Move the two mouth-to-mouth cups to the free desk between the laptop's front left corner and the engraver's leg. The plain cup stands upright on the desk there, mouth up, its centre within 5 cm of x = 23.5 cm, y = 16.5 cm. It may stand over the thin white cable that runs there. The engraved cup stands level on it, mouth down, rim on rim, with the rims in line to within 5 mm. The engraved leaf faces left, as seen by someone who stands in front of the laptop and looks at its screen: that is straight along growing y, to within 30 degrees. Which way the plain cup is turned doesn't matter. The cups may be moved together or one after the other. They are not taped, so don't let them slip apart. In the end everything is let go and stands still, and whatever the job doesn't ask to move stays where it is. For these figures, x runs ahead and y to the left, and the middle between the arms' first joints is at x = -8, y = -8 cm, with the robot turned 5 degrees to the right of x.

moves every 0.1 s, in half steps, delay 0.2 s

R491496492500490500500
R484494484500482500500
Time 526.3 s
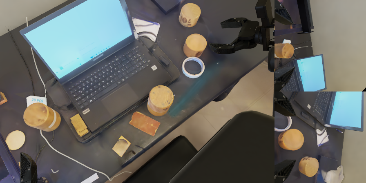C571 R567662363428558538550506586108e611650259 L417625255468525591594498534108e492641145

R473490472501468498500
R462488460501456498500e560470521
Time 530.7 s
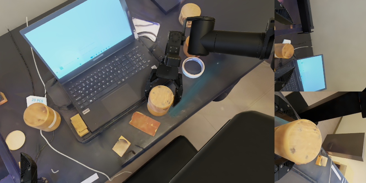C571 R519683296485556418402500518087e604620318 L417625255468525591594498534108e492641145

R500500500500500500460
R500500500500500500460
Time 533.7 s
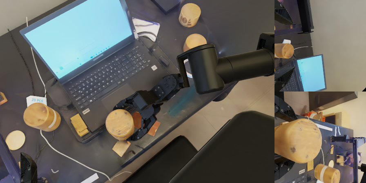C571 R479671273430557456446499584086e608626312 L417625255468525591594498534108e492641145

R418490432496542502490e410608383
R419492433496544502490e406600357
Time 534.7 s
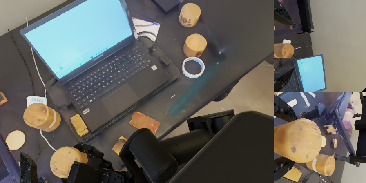C571 R441671247419556519525503597086e564652270 L417625255468525591594498534108e492641145

R488544507510502500490
R498528499
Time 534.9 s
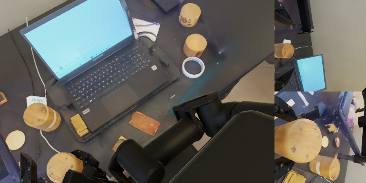C571 R438677245421556524531503595086e555647280 L417625255468525591594498534108e492641145

R497514498
R498508496
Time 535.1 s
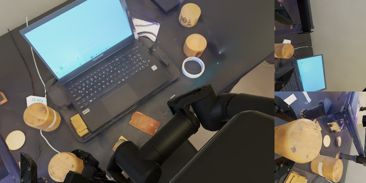C571 R437681246421556525531501595086e552644284 L417625255468525591594498534108e492641145

R498502496
R498500496
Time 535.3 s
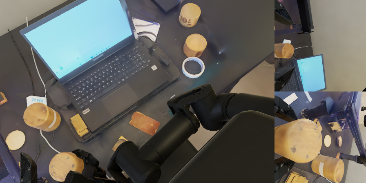C571 R437682246421556526531500595086e552644284 L417625255468525591594498534108e492641145

R498500496
R498500496
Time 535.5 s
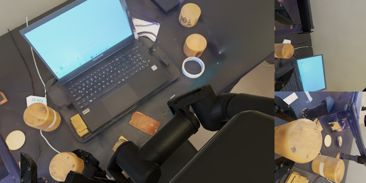C571 R437682246421556526531500595086e552644284 L417625255468525591594498534108e492641145

R498500496
R498500496
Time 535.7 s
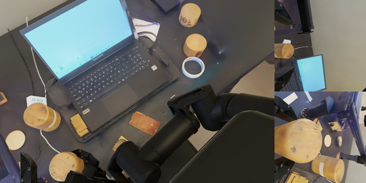C571 R437682246421556526531500595086e552644284 L417625255468525591594498534108e492641145

hold
hold
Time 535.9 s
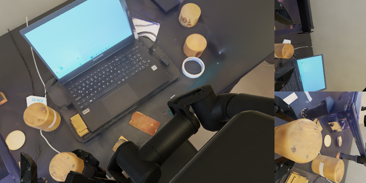C571 R437682246421556526531500595086e552644284 L417625255468525591594498534108e492641145

R500500500
R500500500500500500523
R500500500500500500523
R500500500500500500520
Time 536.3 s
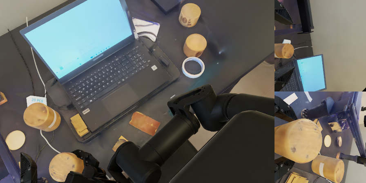C571 R437682246421556526531500595086e552644284 L417625255468525591594498534108e492641145

R500500500500500500511
hold
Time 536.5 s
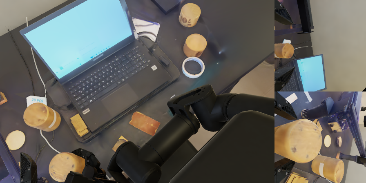C571 R437682246421555526531500595101e552644284 L417625255468525591594498534108e492641145

hold
hold
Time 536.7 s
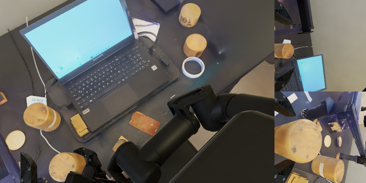C571 R437682246421555526531500595108e552644284 L417625255468525591594498534108e492641145

hold
R515488496
R530476491
R552454484
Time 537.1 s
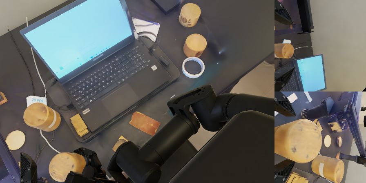C571 R437682246421555526531500595108e552644284 L417625255468525591594498534108e492641145

R565434479
R556430478e529518489
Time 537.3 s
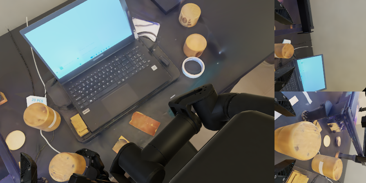C571 R441678244421555526531500595108e554645285 L417625255468525591594498534108e492641145

R544438484e529520479
R525468495
